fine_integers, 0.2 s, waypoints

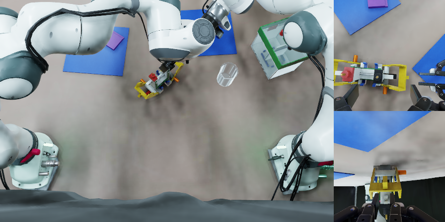R 418 -82 96, -68 63 -37, -69 -72 4, 21. L 331 -21 183, 26 21 -94, 76 -65 6, 88. Camera -172 1 1146, 29 0 -96, 1 -100 1
41750,-8219,9567,-21456,8939,14760,2087,33052,-2075,18270,-27356,-12752,-5013,8760

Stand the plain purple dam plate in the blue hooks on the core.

41678,-8197,9585,-21463,8932,14749,2114,35018,1942,19270,-27290,-12348,-5018,8820
